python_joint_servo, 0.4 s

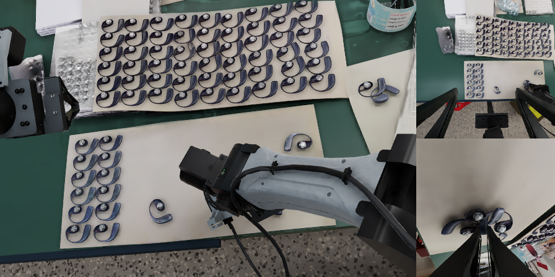R joints 59 106 64 -46 21 -52, 218 -3 27, 32 -16 -93, 89 37 25, 14. L joints 13 76 97 -84 7 11, 271 292 311, 47 -2 -88, -1 -100 2, 98. Camera 7 -22 732, 41 16 -90, -4 -98 -20
right.servo_j([1.033, 1.855, 1.120, -0.803, 0.367, -0.906])
right.gripper.move(0.014)
left.servo_j([0.230, 1.335, 1.698, -1.466, 0.123, 0.200])
left.gripper.move(0.098)

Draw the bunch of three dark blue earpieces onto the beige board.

right.servo_j([1.082, 1.891, 1.120, -0.732, 0.467, -0.841])
right.gripper.move(0.010)
